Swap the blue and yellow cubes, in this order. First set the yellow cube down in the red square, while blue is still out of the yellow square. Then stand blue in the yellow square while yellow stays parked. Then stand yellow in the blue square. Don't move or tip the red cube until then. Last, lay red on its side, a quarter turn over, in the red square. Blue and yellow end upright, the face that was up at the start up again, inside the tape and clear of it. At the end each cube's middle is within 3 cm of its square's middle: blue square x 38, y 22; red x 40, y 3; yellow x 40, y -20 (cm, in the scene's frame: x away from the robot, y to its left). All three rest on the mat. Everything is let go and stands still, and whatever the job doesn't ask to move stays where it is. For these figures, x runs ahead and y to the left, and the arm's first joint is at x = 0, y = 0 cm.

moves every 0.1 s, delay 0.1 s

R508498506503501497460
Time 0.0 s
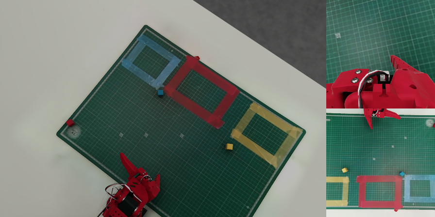C578 R492680246532587538566508425114

R515497511505503494460
R529497516508505490460
R541495522511507486460
R549499520510509485464
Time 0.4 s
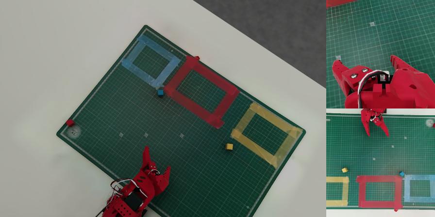C578 R502677253545576547565508424065

R555501517509509484478
R557504511508510484492
R558507507508511484500
R549508502505509487500
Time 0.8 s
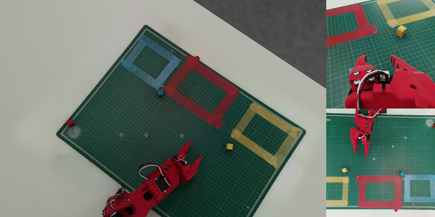C578 R525678260569554549556503417037

R539507498503508490500
R526505497503506494500
R516503497502504496500
R508502498
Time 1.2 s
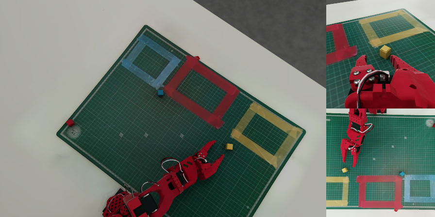C578 R540679260580540545549499413036

R503503497
R501502497
R501502498
R501502497
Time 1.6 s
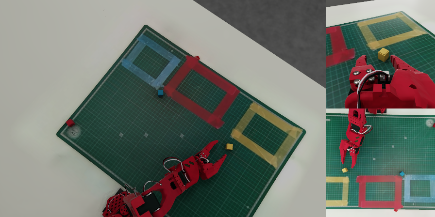C578 R540679260580540544549499413036

R501502497
R501502498
hold
hold
hold
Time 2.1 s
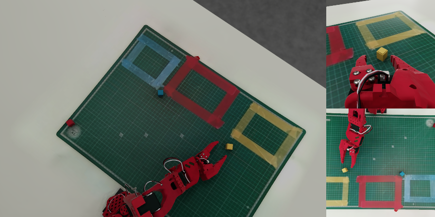C578 R541680259580540544548499412036

hold
R508507503
R515513507
R516516509
R515517509
R509514505
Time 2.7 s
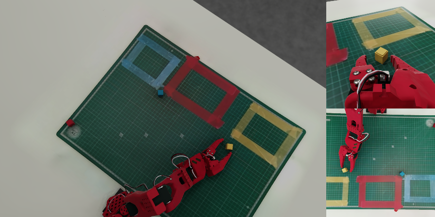C578 R546686262580541543548499412036

R505508503
R501507500
R498506499
R498504499
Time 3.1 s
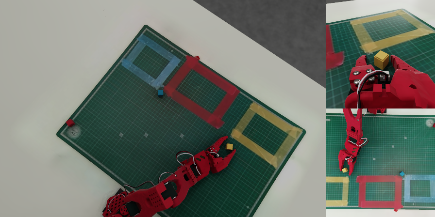C578 R549687264582537544548499412036

R498505499
R498504499
R498504499
R498504500
R499503500
R499502500
R499502500
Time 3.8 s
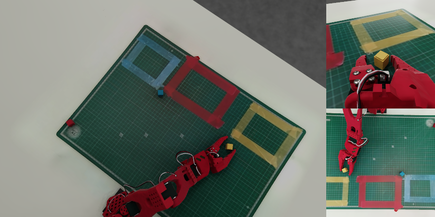C578 R549687264582537544548499412036

R499502500
R499502500
hold
R499501500499500501464
R499501500499500501464
R499502499500500501477
R500501499500500501484
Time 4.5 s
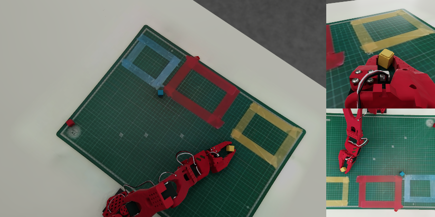C578 R549687264582537544548499412017

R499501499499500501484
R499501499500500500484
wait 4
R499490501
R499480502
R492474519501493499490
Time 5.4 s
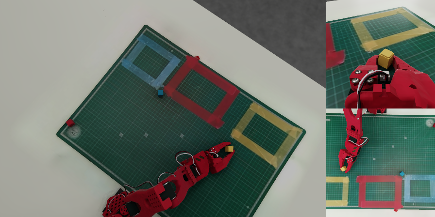C578 R548687263580541543548499412017

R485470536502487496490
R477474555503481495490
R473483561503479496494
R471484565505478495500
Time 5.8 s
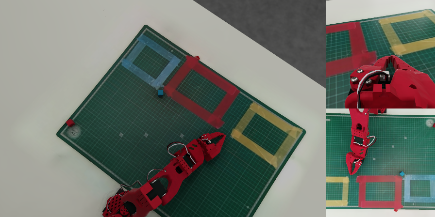C578 R539683277569545557564499423000

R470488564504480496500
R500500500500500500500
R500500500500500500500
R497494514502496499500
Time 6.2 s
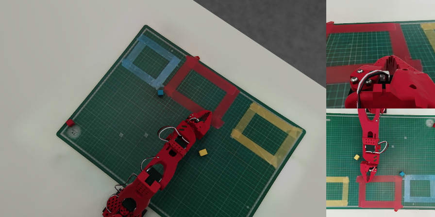C578 R533687288558550564574499433000

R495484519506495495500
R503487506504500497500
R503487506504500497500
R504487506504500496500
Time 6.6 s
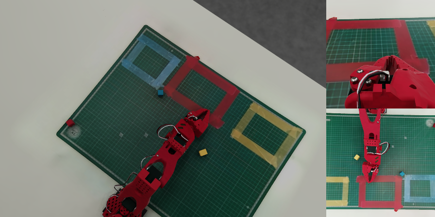C578 R529686292555549567578499437000

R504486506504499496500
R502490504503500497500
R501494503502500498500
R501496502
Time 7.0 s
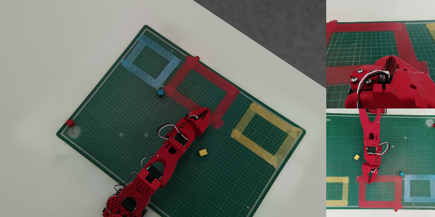C578 R530685293556548568578499437000

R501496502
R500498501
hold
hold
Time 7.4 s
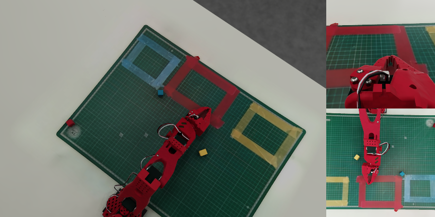C578 R530684293556546569578499437000

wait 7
R496494492499501501535
R493489485497501502535
R489490467493506510527
R489492450490512516508
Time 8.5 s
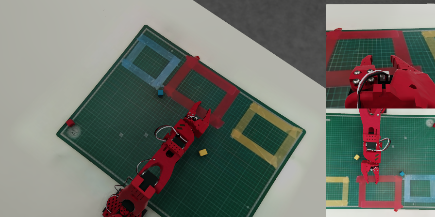C578 R528679290556548567577500436031

R490497441490518521500
R489505438488523526500
R488506447490521523500
R488504458493518518500
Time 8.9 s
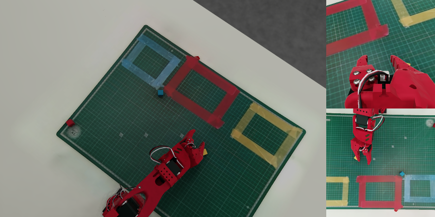C578 R523677266551574544556510418035

R490505472495513513500
R494503484498508507500
R496502492499504504500
R499502496499502502500
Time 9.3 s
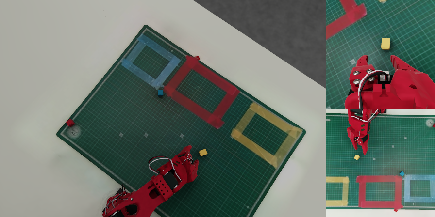C578 R520678256545583532541512410035

R499502498
R499502498
R500502498
R499502498
R499502498
R500502499
hold
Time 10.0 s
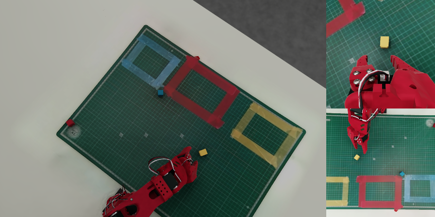C578 R520678256545584531540512409035

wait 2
R502500501497501504500
R504501502494501508500
R509500505491500513500
R512501506487501518500
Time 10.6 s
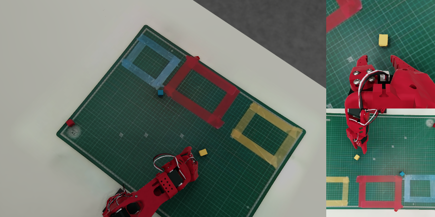C578 R520680256535590524538510408035

R513501507486500519500
R513501507486500519500
R511507506490500514500
R509513505494500508500
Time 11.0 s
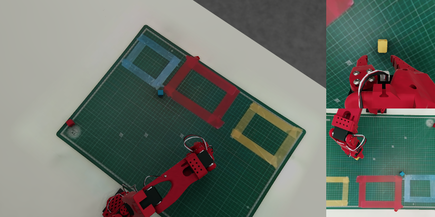C578 R525681258507600504535502406035

R504514502497500505500
R501511501
R501509501
R500509500
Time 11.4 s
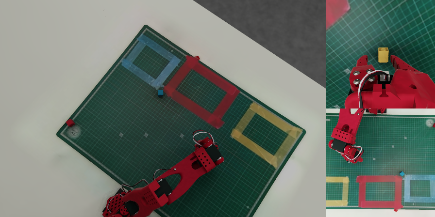C578 R527685259502600501535500406035

R499506500
R499503500
hold
hold
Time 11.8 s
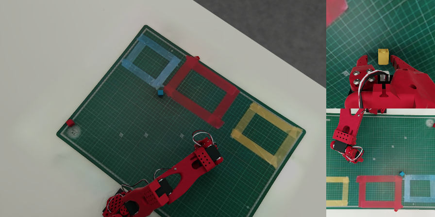C578 R526687259501600501535500406035

hold
hold
hold
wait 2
R500501501500500500465
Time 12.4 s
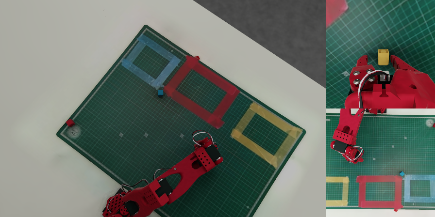C578 R527687259501600501535500406035

R500500500500500500465
R500500500500499500478
R500500501500500500486
R501499500500500500486
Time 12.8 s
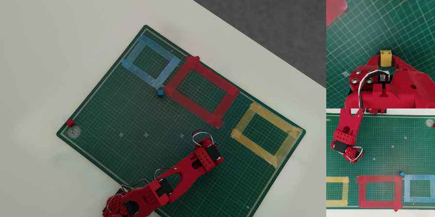C578 R526687259501600501535500406015

R500499501500500500486
hold
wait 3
R500488501503500496490
R501477501505501493490
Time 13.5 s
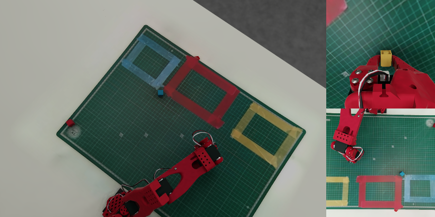C578 R526687258501600501535500406015

R502472509510511488490
R501475516514520487490
R500483523517526489490
R501492526520531493490
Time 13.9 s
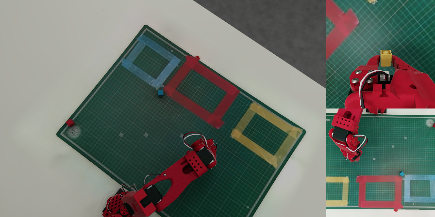C578 R528677263519597514513512402015

R500496526523532497490
R500496527525532499490
R499497526527531502490
R499496526529530504490
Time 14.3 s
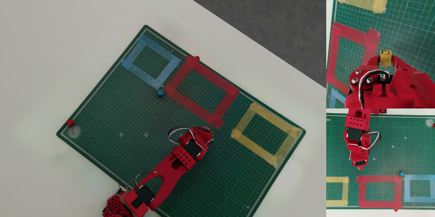C578 R529675274536587534465546418015

R498497525530529507490
R498497525532527510490
R498499525533525512490
R498501525533523515490
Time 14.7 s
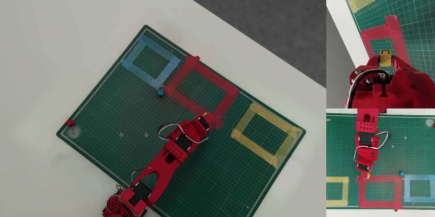C578 R530673285547569555432568473015

R497502524534522518490
R497501525535519520490
R497502526536517521490
R497502527537515522490
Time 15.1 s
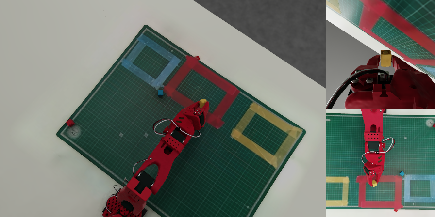C578 R530675294551550570415543531015

R497512523530510520490
R497520519524506516490
R497520510513503508490
R497514505504500501490
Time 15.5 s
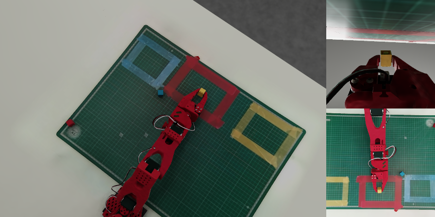C578 R529683303552533579416502554015

R498509503
R499507502
R499501503
R498501502
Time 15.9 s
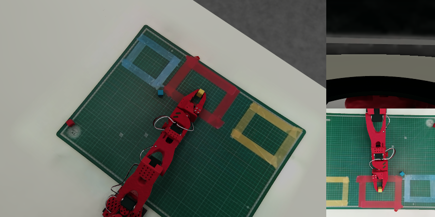C578 R530685303552531580416502554015

R498501501
R498500502
R498500502
R497501502
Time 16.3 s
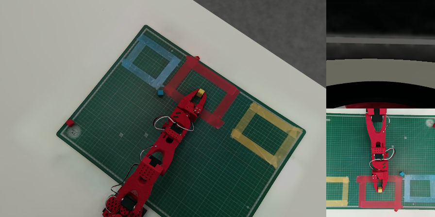C578 R530685303552531580416502554015

R498501501
hold
R498501500500500500521
R499500500500500500521
R500499500500500500517
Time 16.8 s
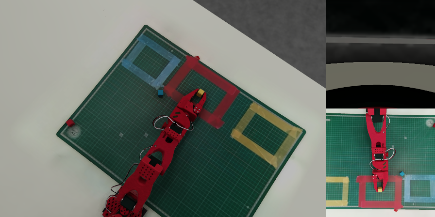C578 R529685304551530580416502554025

R501500499
hold
hold
R497491494
R493484487
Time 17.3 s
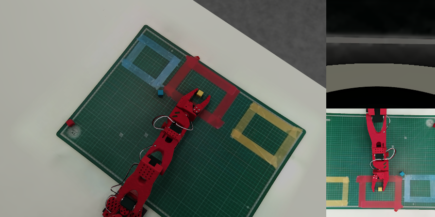C578 R528685303551531580415501553035

R490480487498497494500
R488484488493495489500
R486490494486489478500
R486494500480483468500
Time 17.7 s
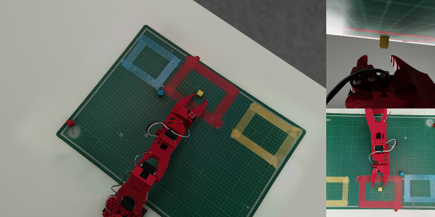C578 R524679298550531580414517548035

R484497502477481462500
R482496503477479460500
R481497502478479459500
R481496502479478458500
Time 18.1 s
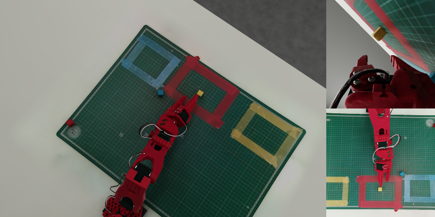C578 R517678299545534583433574506035

R480498501479478458500
R480497501480477458500
R480499499480478458500
R481499499481477458500
